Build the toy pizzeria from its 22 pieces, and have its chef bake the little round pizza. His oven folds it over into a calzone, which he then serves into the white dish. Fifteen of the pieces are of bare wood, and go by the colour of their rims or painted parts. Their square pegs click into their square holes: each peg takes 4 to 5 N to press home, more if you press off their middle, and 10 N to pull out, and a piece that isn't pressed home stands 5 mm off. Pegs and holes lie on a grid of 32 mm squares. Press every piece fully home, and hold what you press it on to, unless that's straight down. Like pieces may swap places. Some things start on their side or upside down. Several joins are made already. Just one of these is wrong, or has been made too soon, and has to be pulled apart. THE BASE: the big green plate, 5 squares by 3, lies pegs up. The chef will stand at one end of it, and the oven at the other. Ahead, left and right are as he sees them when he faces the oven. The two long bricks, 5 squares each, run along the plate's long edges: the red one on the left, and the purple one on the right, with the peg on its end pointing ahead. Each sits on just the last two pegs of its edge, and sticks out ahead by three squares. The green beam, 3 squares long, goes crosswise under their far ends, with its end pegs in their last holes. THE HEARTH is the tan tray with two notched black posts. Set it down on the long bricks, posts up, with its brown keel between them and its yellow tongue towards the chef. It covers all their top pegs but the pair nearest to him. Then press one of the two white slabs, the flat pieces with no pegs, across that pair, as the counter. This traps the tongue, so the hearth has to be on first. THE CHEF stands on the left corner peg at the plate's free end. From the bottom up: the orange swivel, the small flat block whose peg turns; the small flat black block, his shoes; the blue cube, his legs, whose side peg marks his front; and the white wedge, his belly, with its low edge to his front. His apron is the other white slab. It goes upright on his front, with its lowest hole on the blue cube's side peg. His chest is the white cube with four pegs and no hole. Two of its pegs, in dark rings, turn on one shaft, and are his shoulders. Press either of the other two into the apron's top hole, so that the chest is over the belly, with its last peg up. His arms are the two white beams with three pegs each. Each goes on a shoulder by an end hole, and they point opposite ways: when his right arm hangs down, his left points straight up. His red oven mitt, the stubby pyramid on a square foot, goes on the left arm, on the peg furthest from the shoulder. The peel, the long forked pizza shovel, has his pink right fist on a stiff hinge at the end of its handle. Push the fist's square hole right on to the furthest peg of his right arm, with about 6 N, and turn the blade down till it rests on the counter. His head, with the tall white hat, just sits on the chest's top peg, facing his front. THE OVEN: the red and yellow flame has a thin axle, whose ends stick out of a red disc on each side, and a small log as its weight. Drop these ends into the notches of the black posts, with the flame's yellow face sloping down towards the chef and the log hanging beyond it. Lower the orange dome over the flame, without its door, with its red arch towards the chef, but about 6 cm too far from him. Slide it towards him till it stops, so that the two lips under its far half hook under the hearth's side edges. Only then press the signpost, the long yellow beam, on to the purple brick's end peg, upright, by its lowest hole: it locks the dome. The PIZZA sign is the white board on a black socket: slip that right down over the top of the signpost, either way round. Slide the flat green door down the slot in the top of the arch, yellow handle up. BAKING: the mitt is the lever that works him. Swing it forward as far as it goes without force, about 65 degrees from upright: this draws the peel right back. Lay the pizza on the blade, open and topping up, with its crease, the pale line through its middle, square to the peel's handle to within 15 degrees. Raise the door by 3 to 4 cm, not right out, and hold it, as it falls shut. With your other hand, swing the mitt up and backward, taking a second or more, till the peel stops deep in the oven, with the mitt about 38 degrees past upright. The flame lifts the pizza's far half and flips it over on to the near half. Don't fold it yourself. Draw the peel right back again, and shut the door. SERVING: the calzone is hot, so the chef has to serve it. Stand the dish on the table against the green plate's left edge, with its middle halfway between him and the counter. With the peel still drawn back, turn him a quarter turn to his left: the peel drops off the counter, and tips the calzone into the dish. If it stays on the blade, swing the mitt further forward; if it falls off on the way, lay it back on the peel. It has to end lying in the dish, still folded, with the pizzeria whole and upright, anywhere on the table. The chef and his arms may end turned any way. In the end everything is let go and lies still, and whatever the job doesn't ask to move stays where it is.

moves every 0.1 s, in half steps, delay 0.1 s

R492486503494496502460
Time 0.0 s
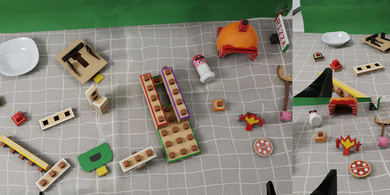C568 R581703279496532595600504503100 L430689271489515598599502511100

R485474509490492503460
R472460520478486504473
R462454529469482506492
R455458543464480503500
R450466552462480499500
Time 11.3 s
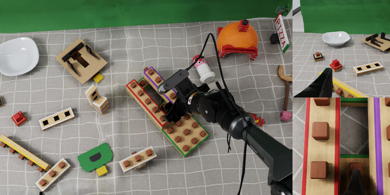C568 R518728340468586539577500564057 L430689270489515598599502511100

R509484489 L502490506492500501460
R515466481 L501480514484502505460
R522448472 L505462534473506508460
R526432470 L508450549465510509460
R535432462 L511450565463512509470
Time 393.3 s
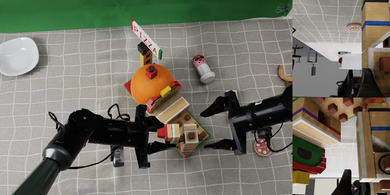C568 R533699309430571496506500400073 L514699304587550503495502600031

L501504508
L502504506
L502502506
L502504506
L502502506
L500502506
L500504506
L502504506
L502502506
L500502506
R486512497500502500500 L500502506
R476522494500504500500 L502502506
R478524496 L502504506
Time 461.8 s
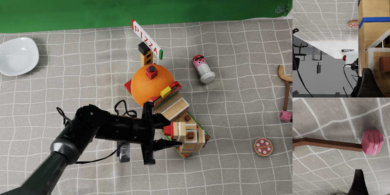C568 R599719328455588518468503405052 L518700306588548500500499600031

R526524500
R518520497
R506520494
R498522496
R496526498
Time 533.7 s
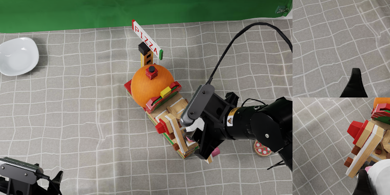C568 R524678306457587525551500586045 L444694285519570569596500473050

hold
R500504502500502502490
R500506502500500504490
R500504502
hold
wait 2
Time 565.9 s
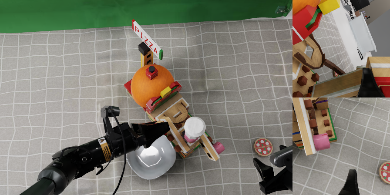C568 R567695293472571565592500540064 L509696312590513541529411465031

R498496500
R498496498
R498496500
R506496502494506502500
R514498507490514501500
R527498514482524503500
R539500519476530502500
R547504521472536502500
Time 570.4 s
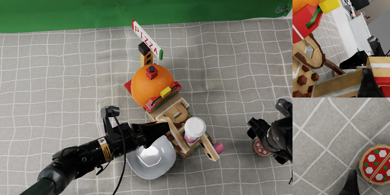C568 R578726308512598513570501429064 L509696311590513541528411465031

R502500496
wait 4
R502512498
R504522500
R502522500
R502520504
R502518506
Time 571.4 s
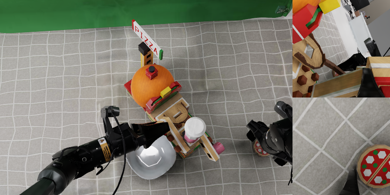C568 R578729307513598512570499429064 L509696311590513541528411465031

R504518506
R504518506
R504516506
R504514506
R504512506
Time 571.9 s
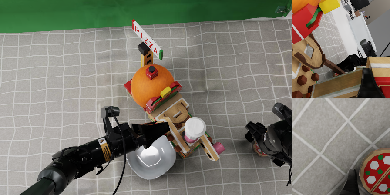C568 R578732308513598512571499429064 L509696311590513541528411465031

R504508504
R502504504
R502502504
R502502504
R502502504
R502500504
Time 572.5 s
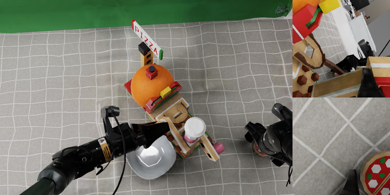C568 R578734308513598512571499429064 L509696311590513541528411465031

hold
hold
hold
R502500500500500500474
R502500500500500500474
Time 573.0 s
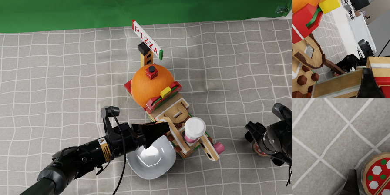C568 R579734308513598512570500429051 L509696311590513541528411465031

R500500500500500500488
R500500500500500500489
R500500500500500500489
R500500500500500500489
R500492500
R500484500
R500468500
R500452502
R498456502
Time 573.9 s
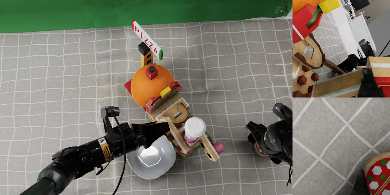C568 R579732308514598512570499429050 L509696311590513541528411465031

R498472502
R496484502
R496486502
R496486502
R496486504
R496486504
R496486504
R496488502
R496488502
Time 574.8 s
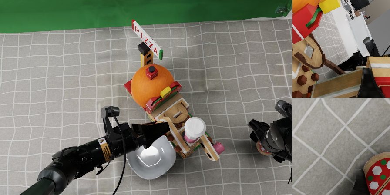C568 R579729308514598512570499429050 L509696311590513541528411465031

R496490502
R496490502
R496490502
R496490502
R496492502
R496492502
R498494502
R498494502
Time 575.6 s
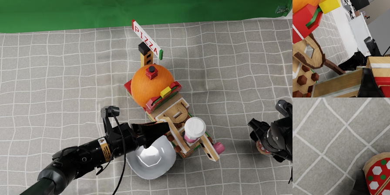C568 R579728309513598512570500429050 L509696311590513541528411465031

R498494502
R498494502
R498496502
R498496502
R498496500
R498496500
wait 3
R483488517502496502490
R468480532504492502490
R451474545504488502490
R440474546502484502490
R437476545500484502490
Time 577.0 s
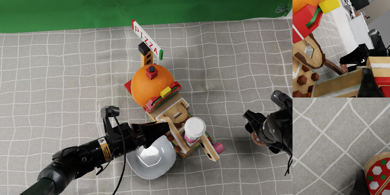C568 R572722316511598517574504433050 L509696311590513541528411465031

R456488527498488502490
R454488525498490502490
R446486526498488502490
R431478533500484504490
R448486522500488502490
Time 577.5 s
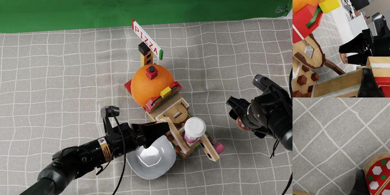C568 R561717323507598520579507440050 L509696311590513541528411465031

R446486520500488502490
R440484520498486502490
R428478523500484504490
R445488514500488504490
R443488510498488502490
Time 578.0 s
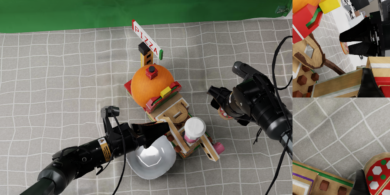C568 R549711328502598522584510447050 L509696311590513541528411465031

R435486509498486502490
R423480512500482504490
R441488506500486502490
R440490502498486502490
R432488499498484502490
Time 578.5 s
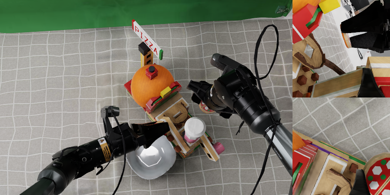C568 R536706330497597523589513456050 L509696311590513541528411465031

R424486498498482504490
R440492496498486504490
R449506490496488502490
R455516487494488500490
R457520485494488498490
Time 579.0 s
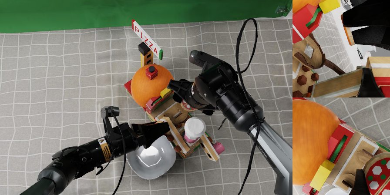C568 R524703329493597522592515464050 L509696311590513541528411465031

R463520487494490498490
R473516490496492500490
R482522495
R490526497
R494530500
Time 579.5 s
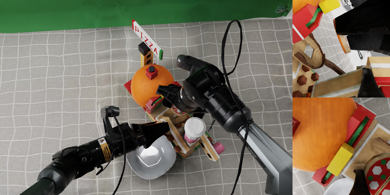C568 R519704327492598519594514468050 L509696311590513541528411465031

R494534502
R494534502
R494534502
R494528500
R494522500
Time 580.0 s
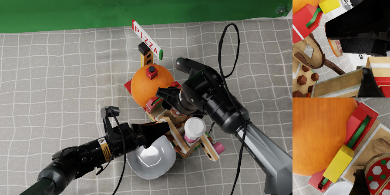C568 R519708327492598519594514469050 L509696311590513541528411465031

R494518500
R496516502
R496516500
R496512500
R496510500
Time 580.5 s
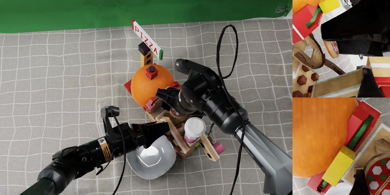C568 R519709327492598519594514469050 L509696311590513541528411465031

R496510500
R498510500
R498510502
R498510502
R498510502
R498508500
R498508500
R498508500
R498508500
R498506500
R498506500
R498506500
R498506500
R498506500
R498504500
hold
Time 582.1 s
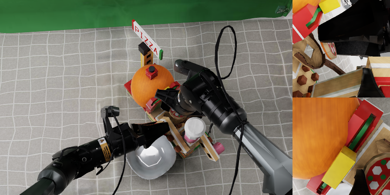C568 R519710327492598519594514469050 L509696311590513541528411465031

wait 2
R498506500
R498510500
R498514498500498498490
R498516498
R500516498
R502516500
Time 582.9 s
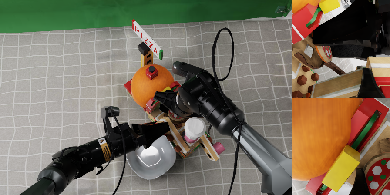C568 R518712327492598518594514470050 L509696311590513541528411465031

R502514500
R502514502
R502510502
R502506500
R504506500
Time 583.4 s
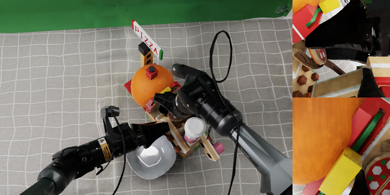C568 R518714327491598519594514470050 L509696311590513541528411465031

R504504500
R504504500
R504504500
R504504498
R504504498
R504502500
R504502500
R506502498
R506502500
R504502500
R504502500500500498514
R506502500500500498506
R506502498
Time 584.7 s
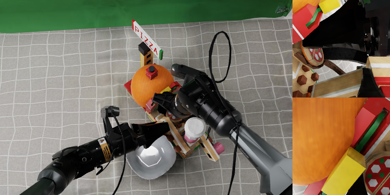C568 R517714327491598520594515471056 L509696311590513541528411465031

R508504497
R510502497
R510502499
R510502499
R512490495
R513478493
R513468491
R513456491
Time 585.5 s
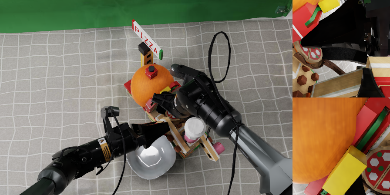C568 R517714327491598519594515471056 L509696311590513541528411465031

R513462493
R508470497
R506478500
R506482502
R504482502
